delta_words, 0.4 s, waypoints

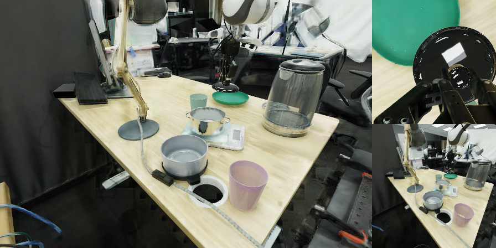R 171 219 773, -2 100 2, 21 3 -98, 30. Camera 340, -1 48 88, 100 1 0

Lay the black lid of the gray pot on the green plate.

R right 42 down 42 away 84 tipnear 1 tipright 1 close 30
